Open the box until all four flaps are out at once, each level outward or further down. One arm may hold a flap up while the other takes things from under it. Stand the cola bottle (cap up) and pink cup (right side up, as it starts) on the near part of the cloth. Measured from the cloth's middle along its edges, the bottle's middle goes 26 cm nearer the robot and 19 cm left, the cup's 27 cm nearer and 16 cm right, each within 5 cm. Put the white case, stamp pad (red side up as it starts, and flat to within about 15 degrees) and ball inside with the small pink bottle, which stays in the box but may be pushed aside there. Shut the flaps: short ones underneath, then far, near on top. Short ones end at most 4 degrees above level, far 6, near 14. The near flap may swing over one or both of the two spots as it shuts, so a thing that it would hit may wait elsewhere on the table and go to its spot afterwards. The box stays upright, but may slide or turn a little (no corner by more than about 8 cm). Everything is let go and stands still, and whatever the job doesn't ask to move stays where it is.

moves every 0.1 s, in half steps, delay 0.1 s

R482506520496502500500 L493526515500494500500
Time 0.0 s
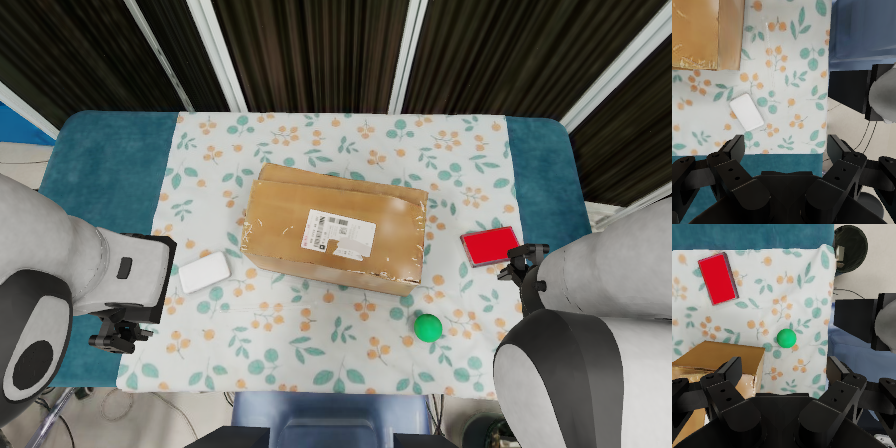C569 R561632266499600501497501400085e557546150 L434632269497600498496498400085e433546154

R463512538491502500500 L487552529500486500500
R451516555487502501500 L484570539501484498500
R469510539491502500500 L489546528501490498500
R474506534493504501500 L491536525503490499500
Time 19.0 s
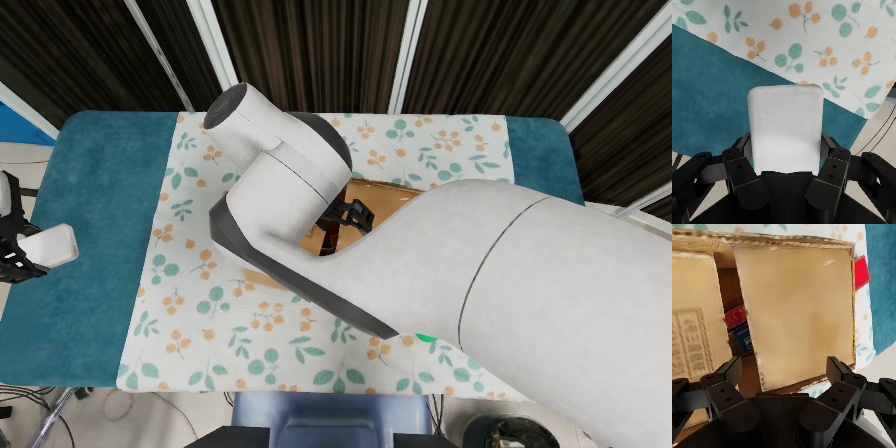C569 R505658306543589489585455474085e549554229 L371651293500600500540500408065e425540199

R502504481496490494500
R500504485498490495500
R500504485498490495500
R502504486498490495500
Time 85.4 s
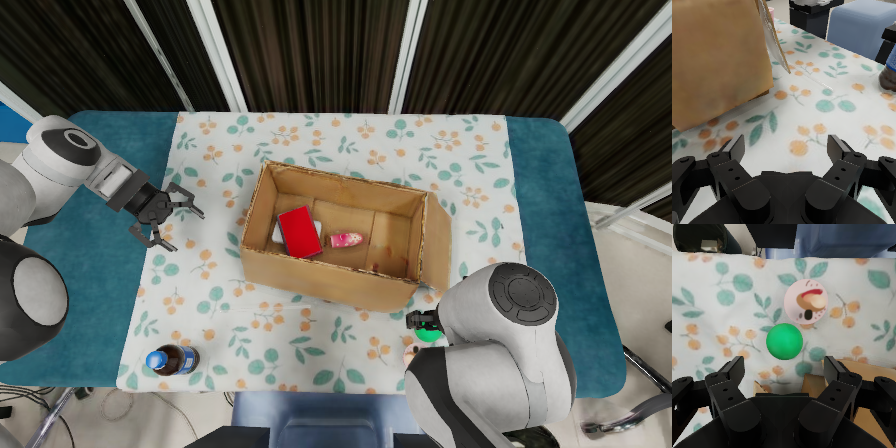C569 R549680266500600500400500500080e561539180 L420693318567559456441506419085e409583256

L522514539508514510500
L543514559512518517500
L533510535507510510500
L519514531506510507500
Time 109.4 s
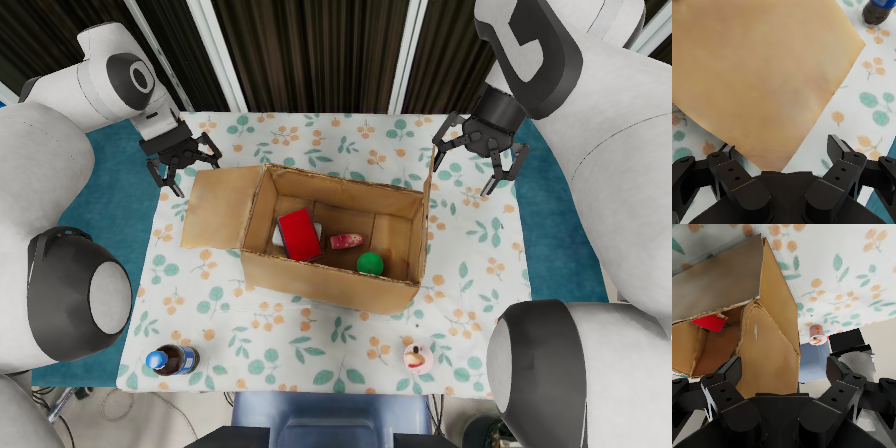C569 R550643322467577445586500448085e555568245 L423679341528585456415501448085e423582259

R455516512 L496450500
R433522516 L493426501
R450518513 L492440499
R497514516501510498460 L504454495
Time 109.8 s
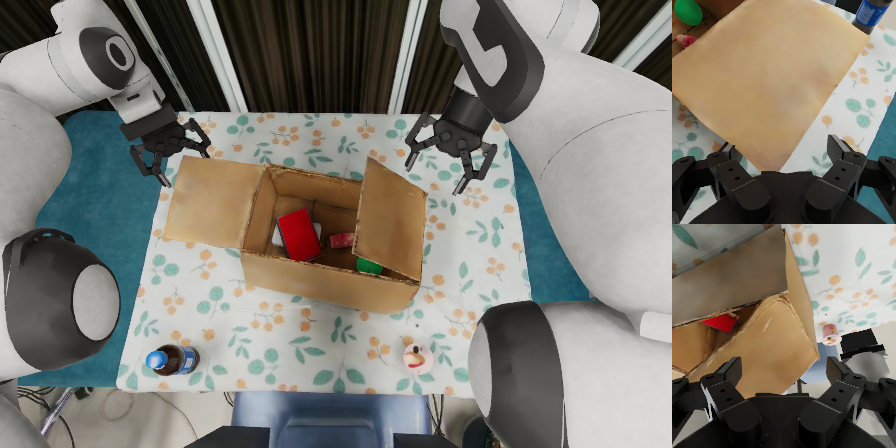C569 R539646324467577445586500448085e554569246 L422667341527586456415500448085e423579257

R530512520503520497460 L518454495
R537516521503524497460 L525428494
R515514511502514496460 L517442497
R509512513504514495460 L525460494
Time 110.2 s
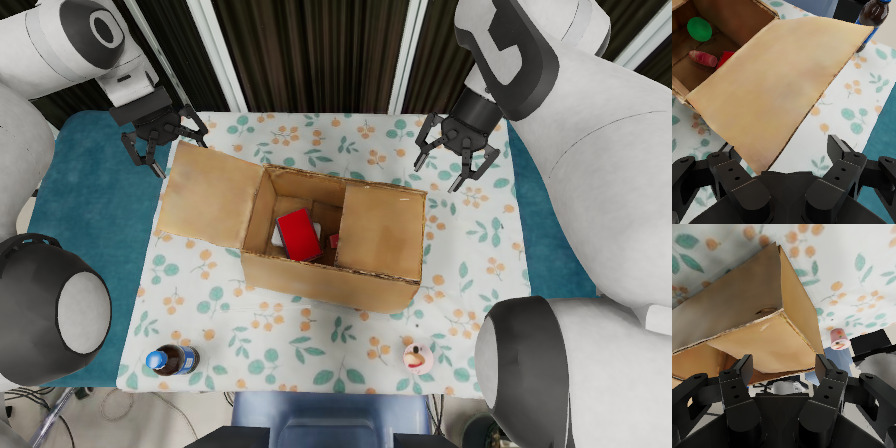C569 R545649328461578451578499437054e555569246 L426655340527586456414500448085e424575254

R519514517504520495460 L538466493
R530516520504524495460 L552446491
R521512512503516497465 L535454492
R515512516503514497474 L537472491
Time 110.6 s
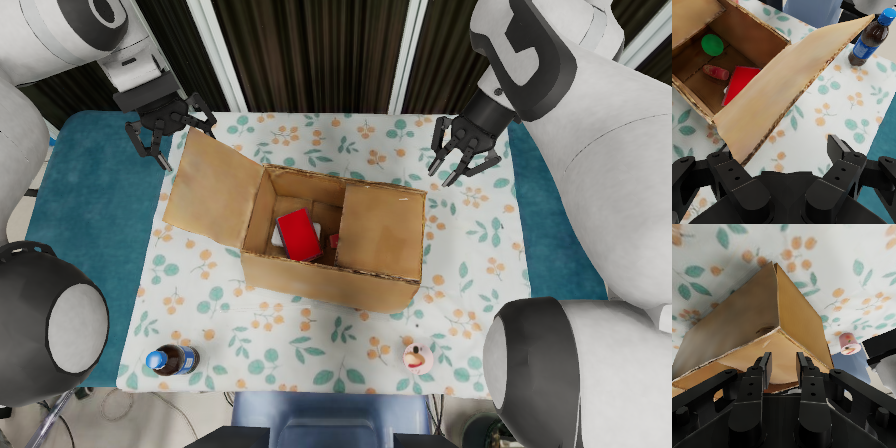C569 R550651331458581459568499427017e556568245 L434646338526586456414500449085e427571251

R515514516504520495483 L549484489
R528518519504524495493 L569472487
R519512511503516497500 L548474491
R515512511502514496500 L544490491
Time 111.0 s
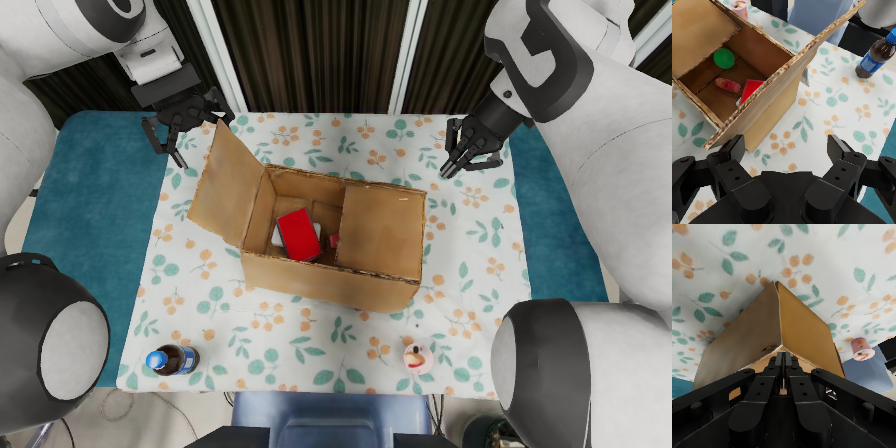C569 R554654334455583466558499418001e557567245 L445642336526585455414500449085e430567249

R515518516502520495500 L552504491
R521524516504522495499 L576504488
R516516509503516497499 L555498490
R509514509502516496499 L544508491
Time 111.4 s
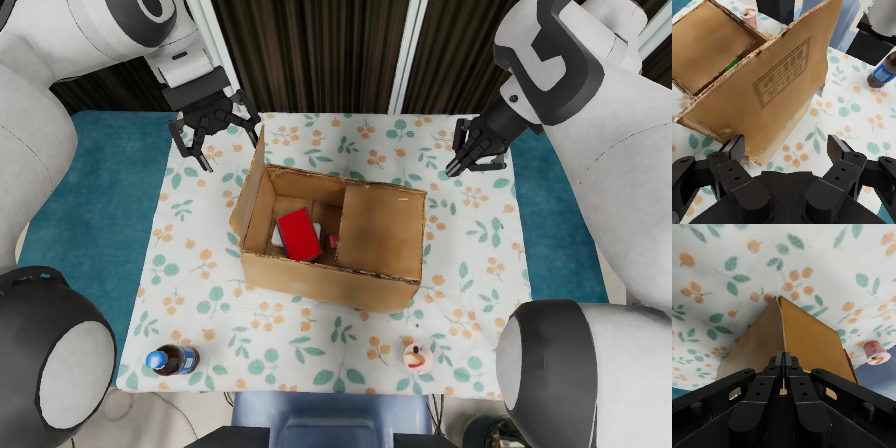C569 R558658337453585474547499412001e558566244 L457642334526585455414499449085e433565247

R509518509502520495499 L546520490
R516528509504522495499 L569526487
R509522504502514496499 L554516492
R506520507502516496499 L510508526500490500500
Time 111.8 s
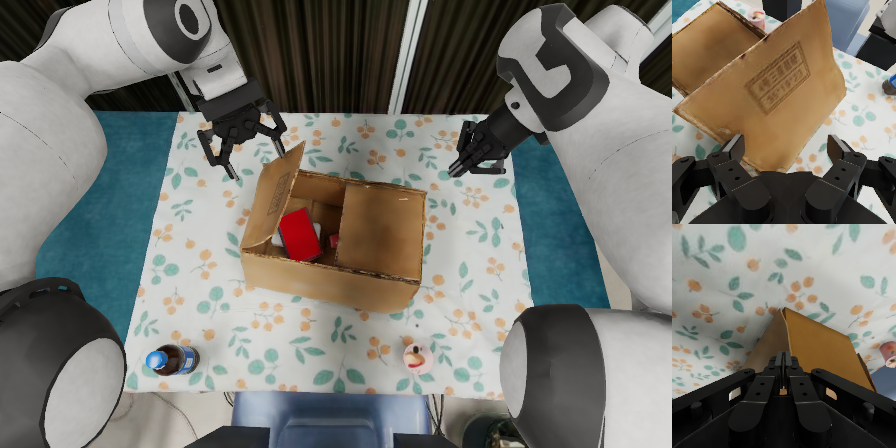C569 R560662338453586481534499406001e557565243 L469647331526585455414499449085e435566248

R505526509501522494499 L476508557497480497500
R508536506503524493499 L472516575494478493500
R504524500502514495499 L491512544495488496500
R499522502502514495499 L499520537496488498500
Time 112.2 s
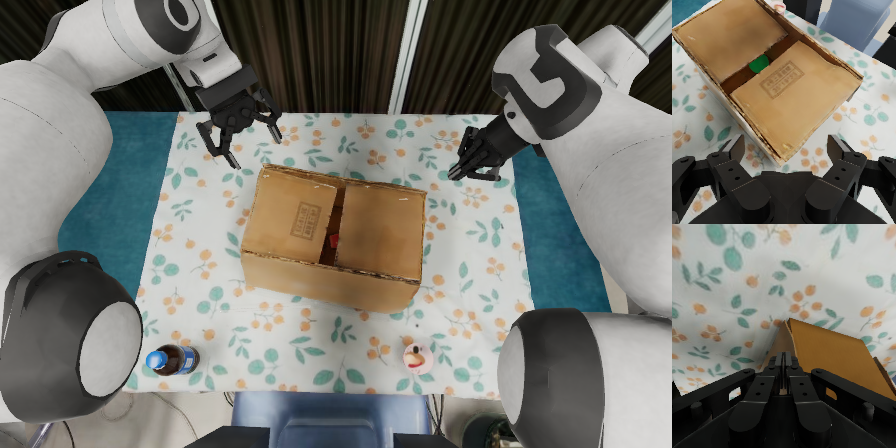C569 R561668340454588489521499402001e556564242 L464650343535583457422501438085e433574254

R499528502501522494499 L495528540495480498500
R502542501501524494499 L487546553494476493500
R501542498501522494499 L486560546495476491500
R501536503502524495499 L495554535496478494500
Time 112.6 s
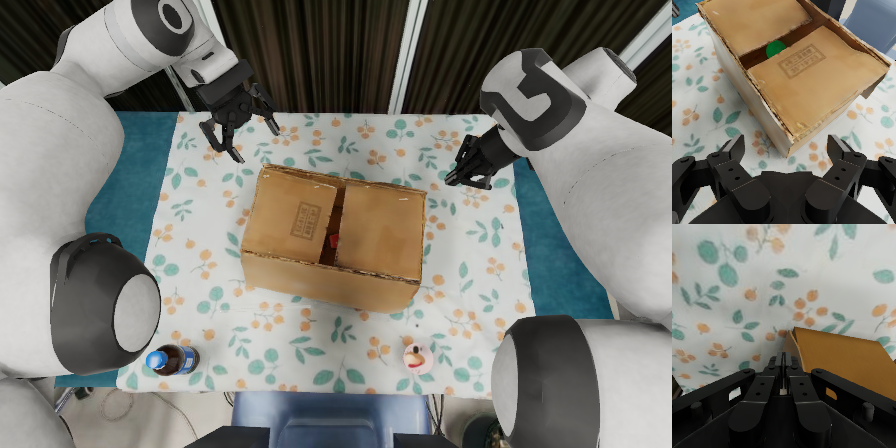C569 R561675340457590496505498400001e555564241 L461659351545580460432501426085e431584260

R501538503503524493499 L500554533497478497500
R501524498502514495499 L499536522499486497500
R498522499500514496499 L496540523498486495500
R501526503500520496499 L496544523498482495500
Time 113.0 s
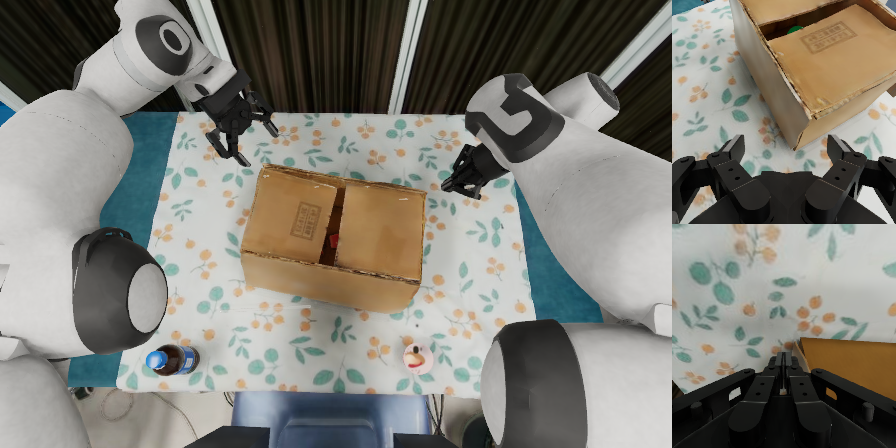C569 R561680340460591502491499400001e552564241 L461668356551578464442501419085e428592263

R503540499501524492499 L496566529496478494500
R500530500501514494499 L498548519497486497500
R497508503 L500536520498488495500
R502496505 L497540525498482495500
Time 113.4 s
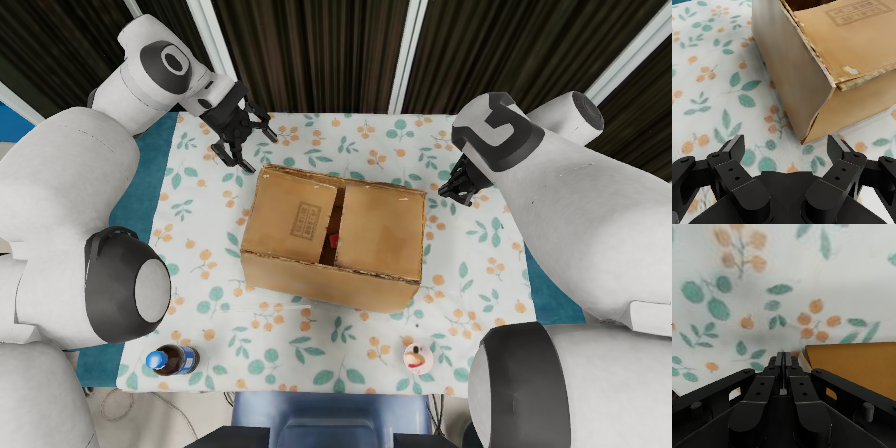C569 R561686340464593507481500402001e551564241 L460679360558575469452501412085e426598265

R504498502 L495564526498478495500
L497550516500486496500
L502524514499490497500
L500516515499490497500
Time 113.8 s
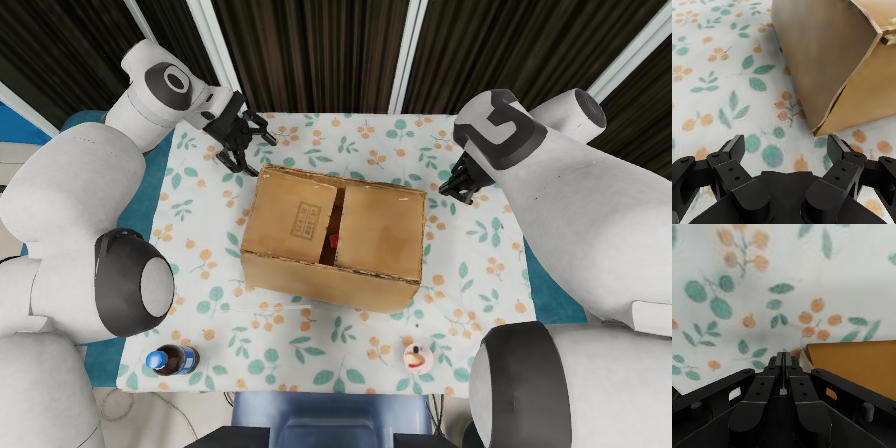C569 R561685340463593507481499402001e551564241 L459689363563573475462501407085e425604267

L495532515499490497500
L499532513499492497500
L501516512499494497500
L501508512498494499500
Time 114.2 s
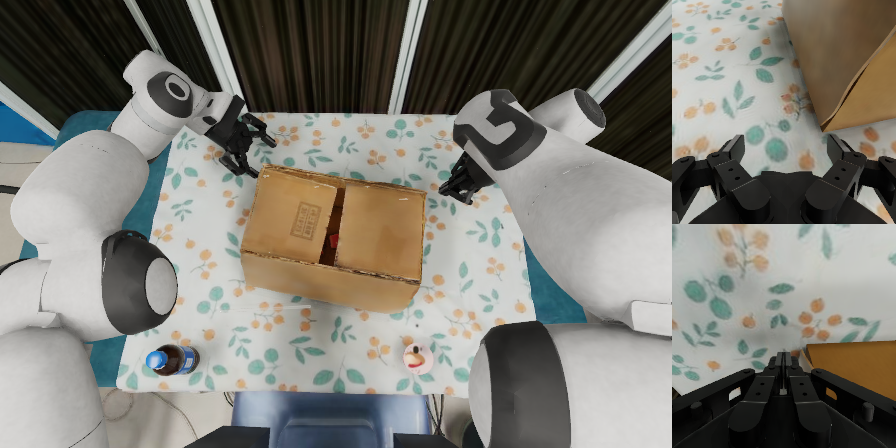C569 R561685340463593507481499402001e551564241 L459695365566572478468500405085e424608267

L499512508498494499500
L499514506
L500512509501494498500
L500510509501494498500
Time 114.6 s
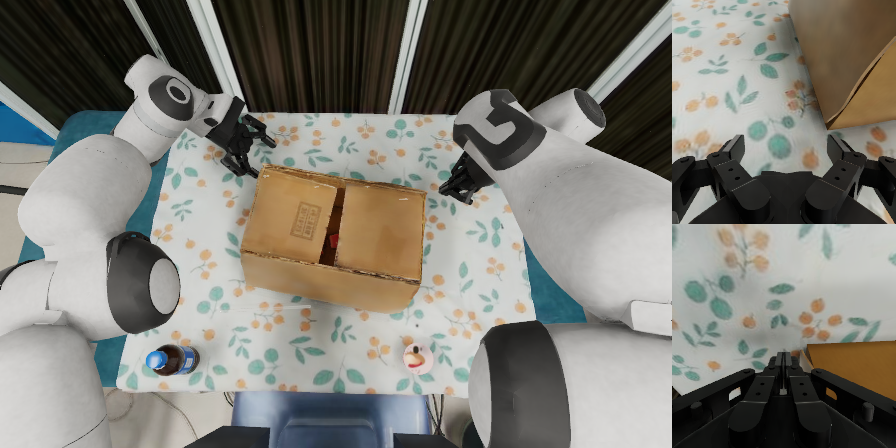C569 R561685340463593507481499402001e551564241 L458697367567571479471500404085e424610268

L499508506
hold
L503498503
L501498503
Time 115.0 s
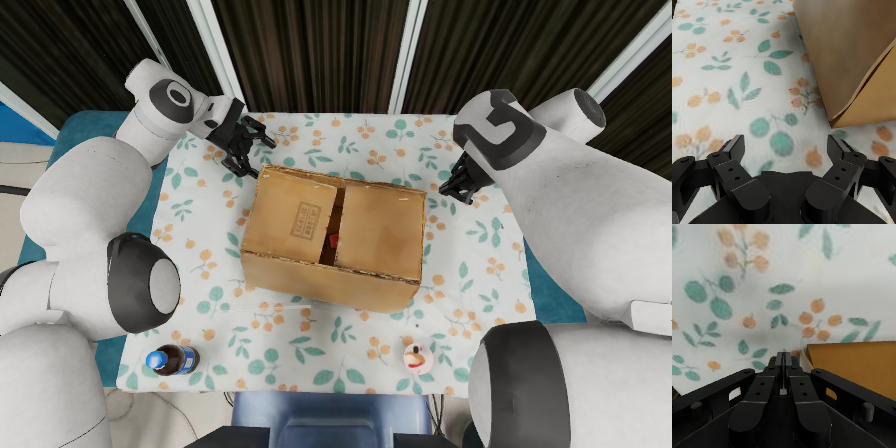C569 R561685340463593507481499402001e551564241 L458699367568571481472500404085e423610268

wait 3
R484522486500498500499 L494498493500496500500
R468544474500496500499 L488500488500492500500
R469542477 L489498486
R474542484 L497498492
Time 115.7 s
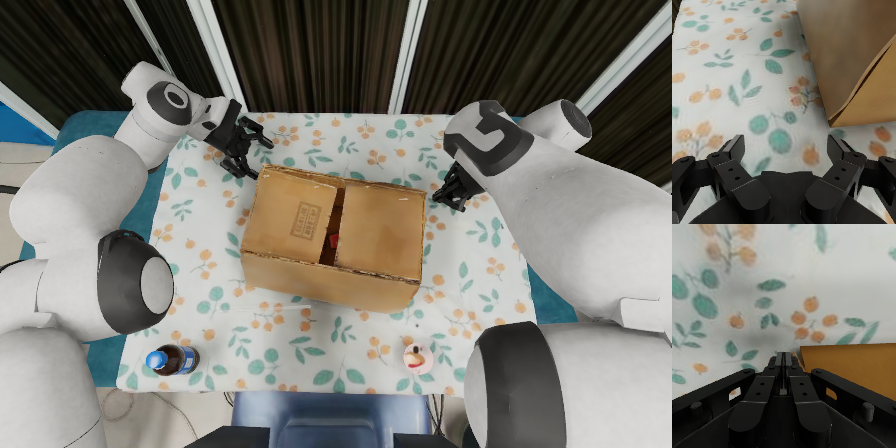C569 R556693337464593505483499402001e550565242 L456698366569571483476500403085e423607267

R476544485
R482542485
R484528497
R481504507
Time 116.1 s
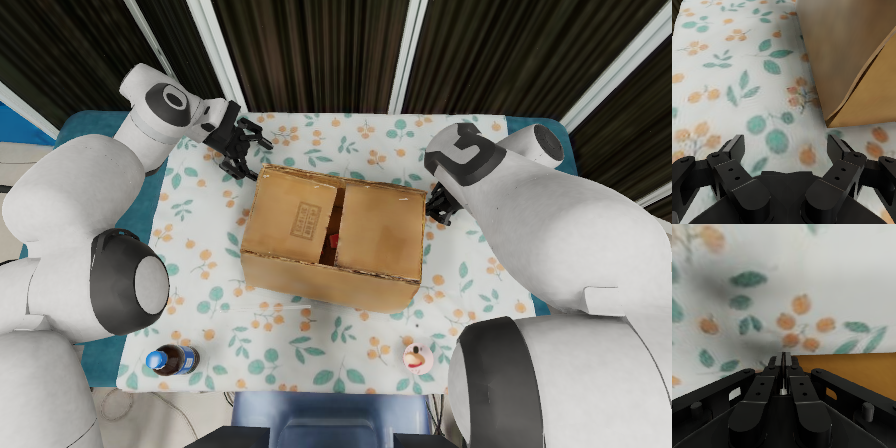C569 R553700335464593506483499402001e548567244 L457698365569571483476500403085e422605267

R480500504 L503502499
R480504500 L508504497
R491498511 L512506497
R497494521 L514506498
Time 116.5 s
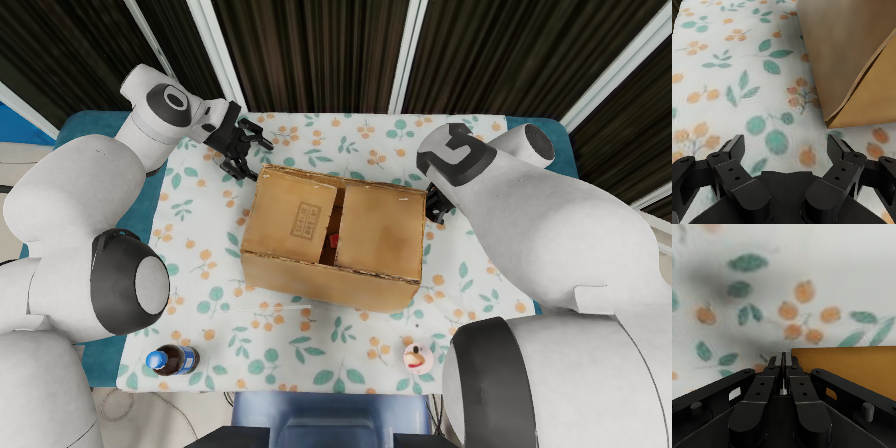C569 R550700336464593506483500402001e547568244 L458699365569571483476500403085e423605267

R501492531 L514504498
R503490532 L512504497
R502488534 L512506497
R501486531 L512504497
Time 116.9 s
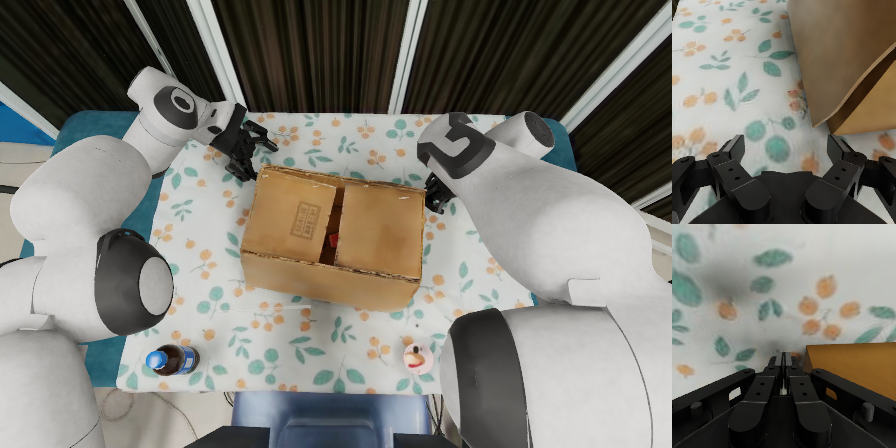C569 R550698342464593506483500402001e548570246 L461700365569571483476500403085e424605267

R499486526 L521502496
R501488522 L530500496
R500490515 L541496497
R499492513 L545494498
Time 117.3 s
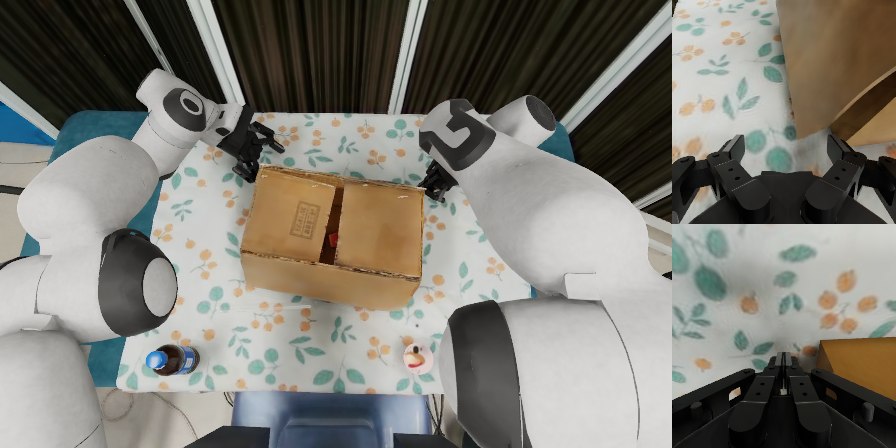C569 R551696347464593506483500402001e549572248 L466701365569571483476500403085e426604267

R516490503 L528472517500492500500
R537488497 L509452537500484500500
R550484492 L499438546500480500500
R532488493 L502462525498488499500
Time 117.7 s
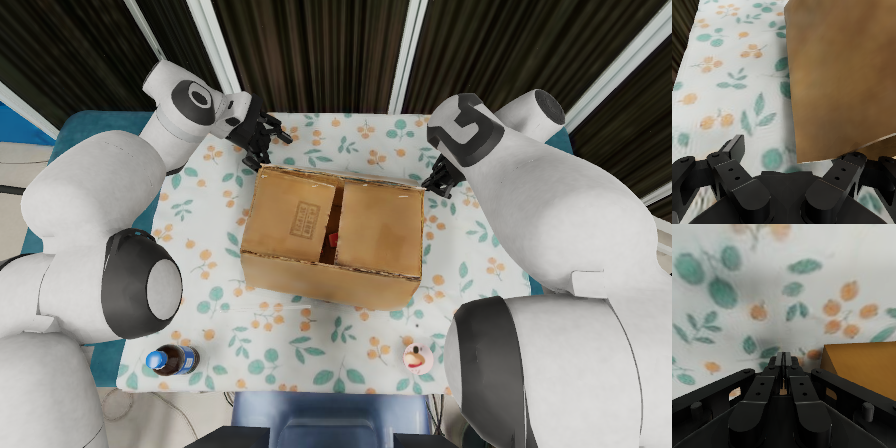C569 R557694348464593506482500402001e550571247 L470692371570571490486500401085e428602266

R535458481 L507452527500488500500
R552432467 L505426542500484500500
R578412445 L502388545500482500500
R579420437 L500384524498486499500
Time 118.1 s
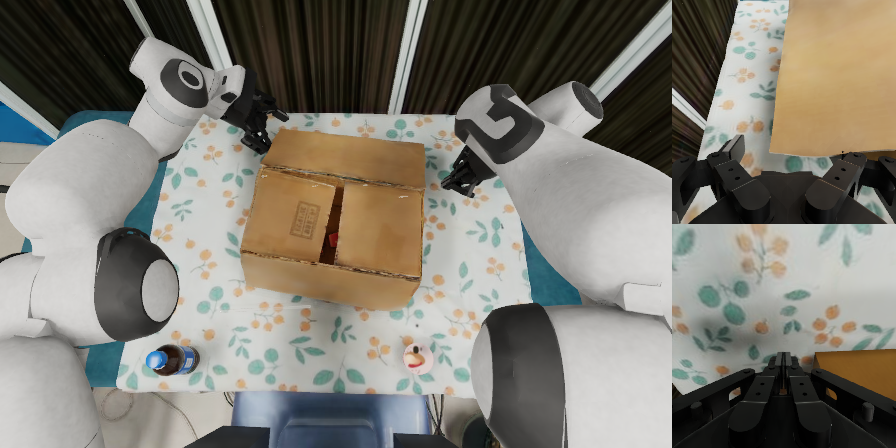C569 R568682342463593506482500402001e555565242 L470677379571571498497500400085e428597265

R572440434 L498398495500494500500
R567442434 L498400475
R571434431 L496404446497508501500
R573434430 L496412430497514501500
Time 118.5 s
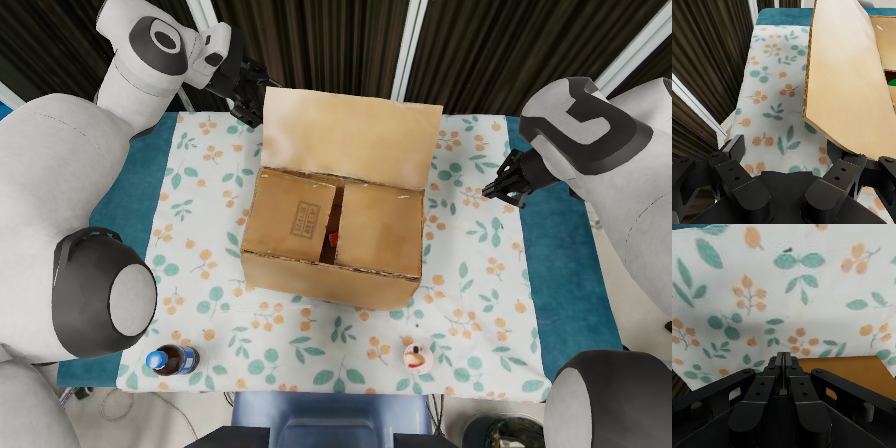C569 R584669329464593506482500402001e561555231 L470655376571571499498500400085e427584260

R559448443 L494444427498516499500
R545460454 L495468434500514500500
R537466462 L495480434500514500500
R527474470 L497484453500510500500
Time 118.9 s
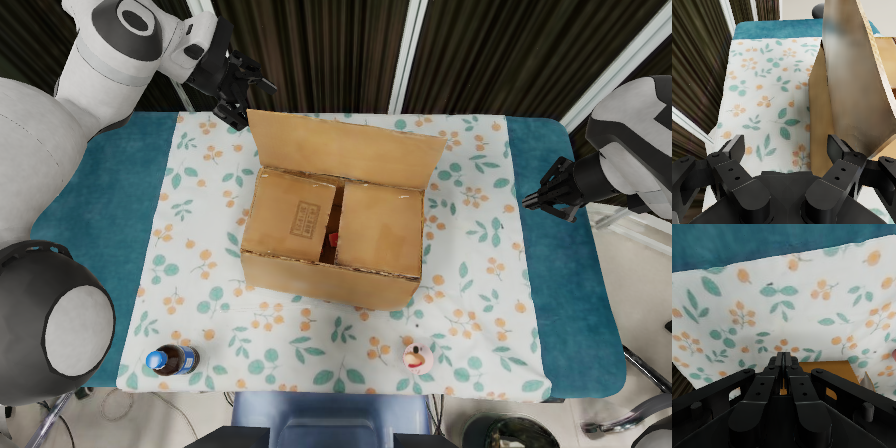C569 R596659320464593506482499402001e565549222 L469646362570571491487500401085e426572252

R530470468 L496490450500508500500
R534468463 L494504440500510500500
R544460456 L493508424500510500500
R531468466 L493500447500506500500
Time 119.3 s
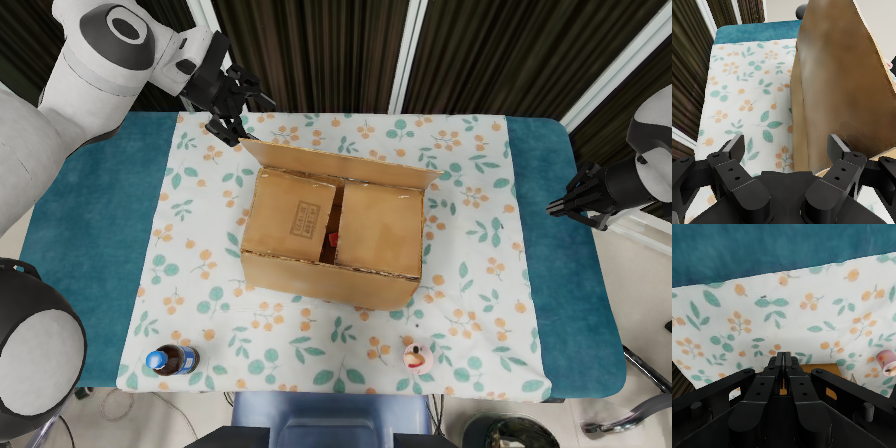C569 R604652313464593506482500402001e566547217 L468645351570570486480500402085e426565246

R508488486 L494512449500504500500
R493504501 L498528451500506500500
R495506502 L496532446
L496518456502502501500
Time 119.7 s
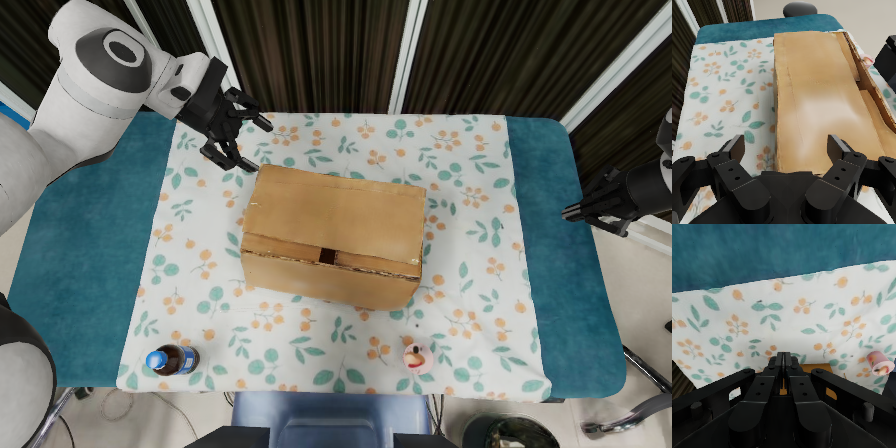C569 R605651311464593506483499402001e567546215 L467649341569570483477499403085e426560241

L496506474
L500492489
L503480499
L501474498
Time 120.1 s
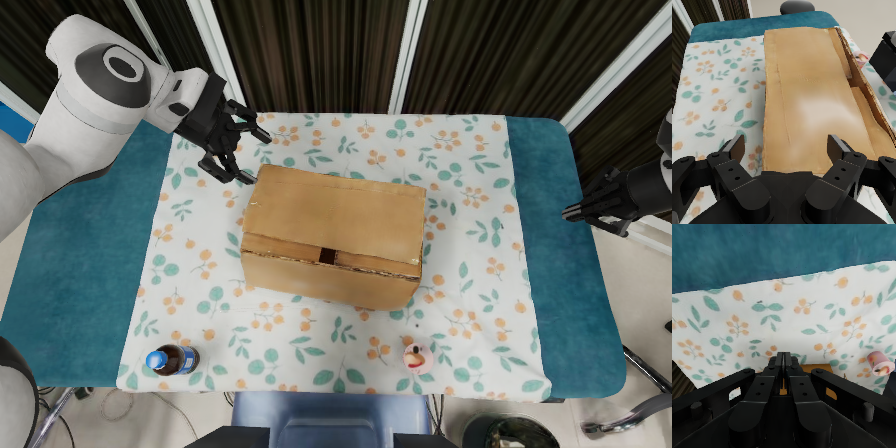C569 R605651311463593506483499402001e567546215 L466648338569571484477500403085e426557238

L500478496
L497486497
L500488496
L500484496
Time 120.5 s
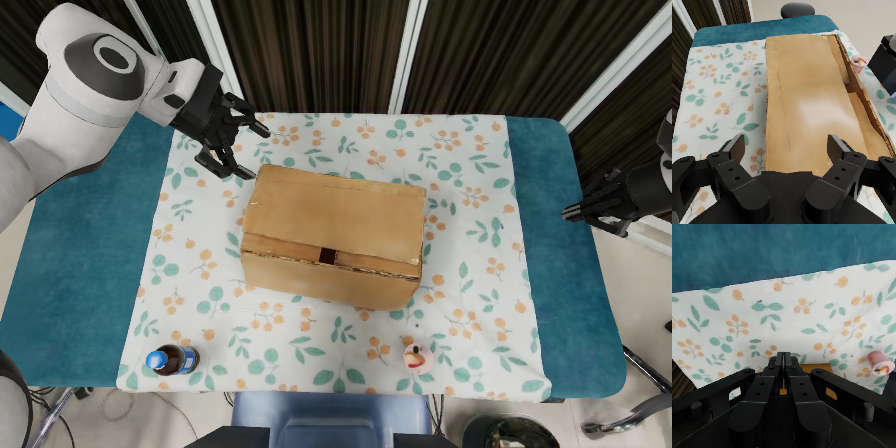C569 R605651311463593506483499402001e567546215 L466645338569571484477500403085e427556237

L500482496
L499490497
L499498497
L500502496
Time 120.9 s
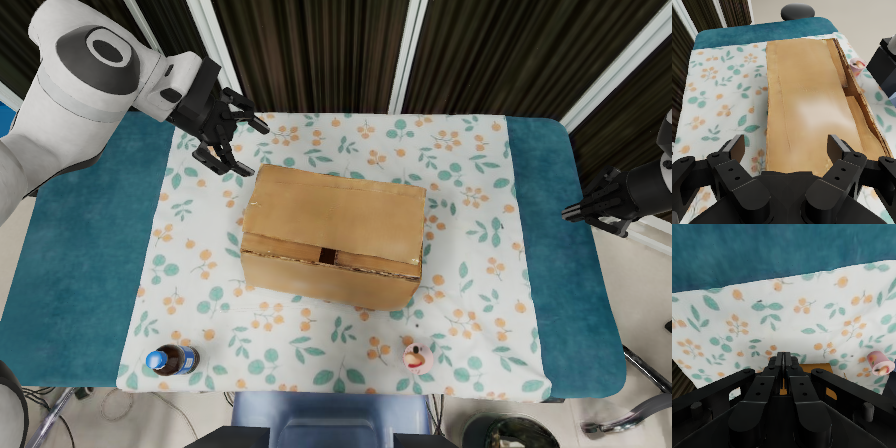C569 R605651311463593506483499402001e567546215 L466642338569571484477500403085e427555235

L500500496
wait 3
L487508490498486505500
L476516485497472512500
L471520478499464517500
L476516476497464516500
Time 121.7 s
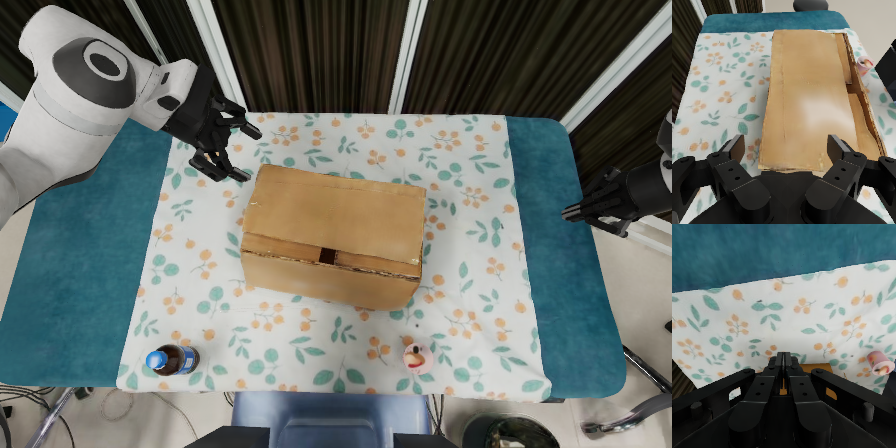C569 R605651311463593506483499402001e567546215 L462645335565575493493496400085e428552230

L476518480498466514500
L473520481498466514500
L472520481498464514500
L474518480497464516500
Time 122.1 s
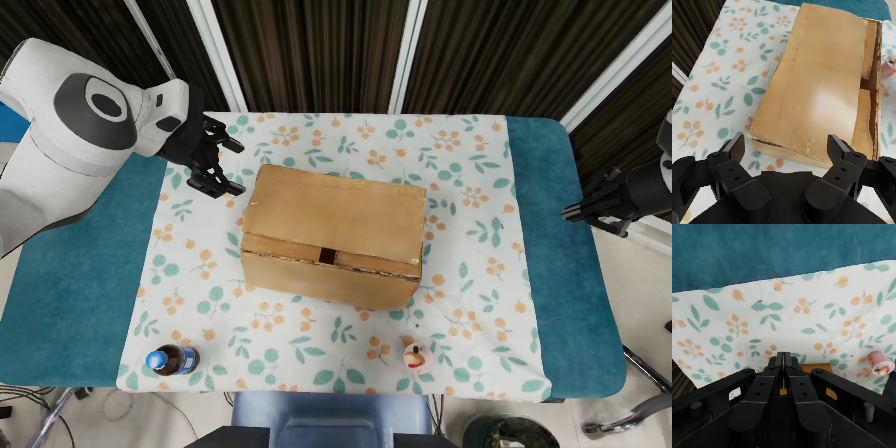C569 R605651311463593506483499402001e567546215 L456649331557582506520494402085e430546220

L474518480497466516500
L472520481497466516500
L472518481497466516500
L472518481497466516500
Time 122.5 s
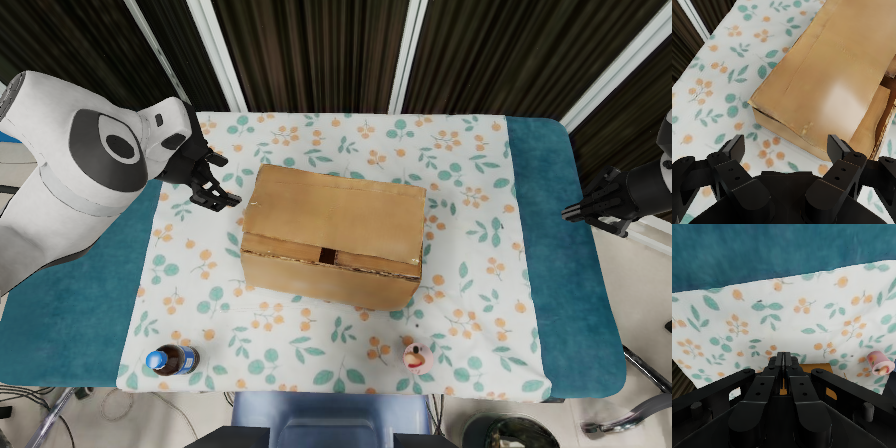C569 R605651311463593506483499402001e567546215 L450653327544588517545495411085e432543212

L472518481495464515500
L470518480493464515500
L471518478492466514500
L472516481491466511500
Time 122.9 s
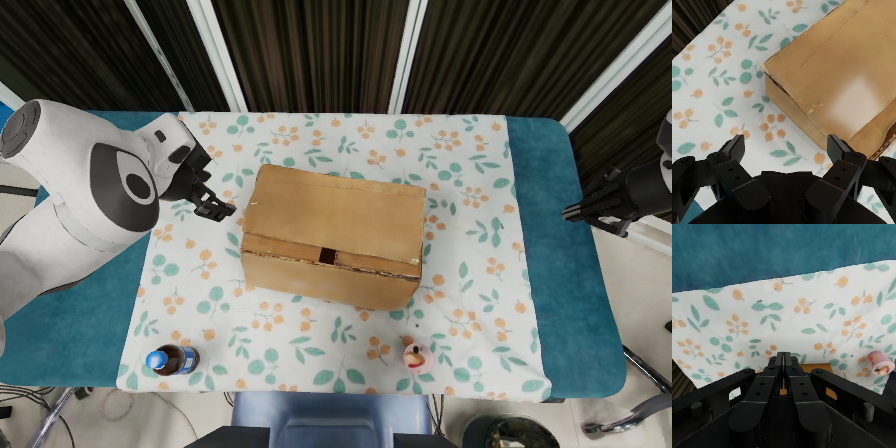C569 R605651311463593506483499402001e567546215 L444657323529593522567497426085e433542208

L472518481489466510500
L472518481489466510500
L470516480488464508500
L470514480486464507500
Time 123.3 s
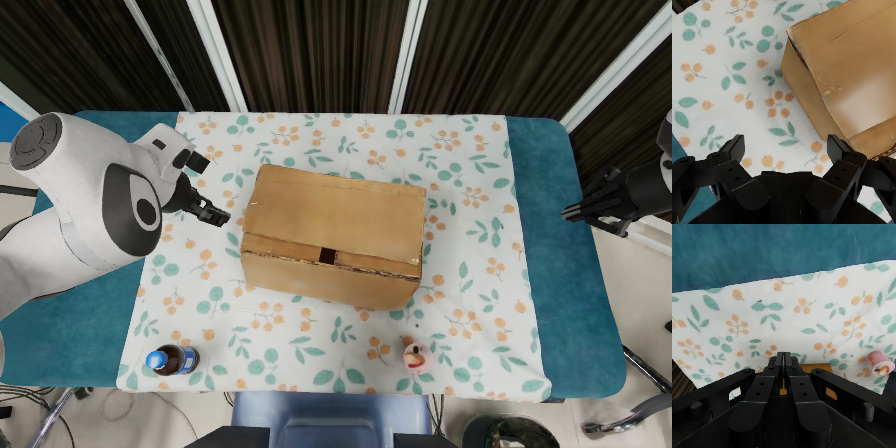C569 R605651311463593506483499402001e567546215 L438660319518596520584495446085e433541206

L470516480486466507500
L470516480486466507500
L472518481486466507500
L470518480484466506500
